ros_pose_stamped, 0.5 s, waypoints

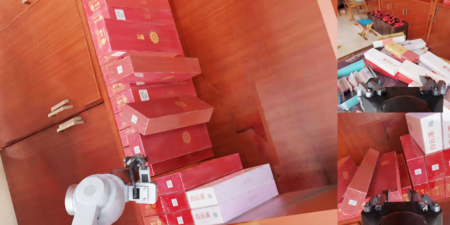R 309 -775 407, 42 -81 -41, -90 -33 -28, 40. L 299 323 378, 78 -23 -58, -27 -96 1, 90. Camera 18 -19 1227, 36 -66 -65, -2 -71 71
right_pose: {position: {x: 0.3086, y: -0.7747, z: 0.4069}, orientation: {x: 0.643, y: -0.542, z: 0.501, w: 0.206}}
right_gripper: {position: 0.0399}
left_pose: {position: {x: 0.2991, y: 0.3231, z: 0.3778}, orientation: {x: 0.881, y: -0.118, z: 0.453, w: 0.069}}
left_gripper: {position: 0.0898}

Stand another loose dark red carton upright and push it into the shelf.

right_pose: {position: {x: 0.3542, y: -0.7300, z: 0.3998}, orientation: {x: 0.583, y: -0.573, z: 0.559, w: 0.139}}
right_gripper: {position: 0.0517}
